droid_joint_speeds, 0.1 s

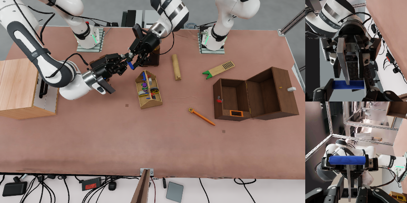R joints -26 35 51 -110 71 94 -49, 429 -91 395, -49 85 17, 4 22 -97, 29. L joints -34 10 -21 -115 146 146 -47, 472 -75 405, 78 -61 -11, 4 23 -97, 58. Camera 836 32 936, -32 -1 -95, -2 100 0

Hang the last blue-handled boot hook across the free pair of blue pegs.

[0.00, 0.00, 0.00, 0.00, 0.00, 0.00, 0.00, 0.67, 0.00, 0.00, 0.00, 0.00, 0.00, 0.00, 0.00, 0.81]
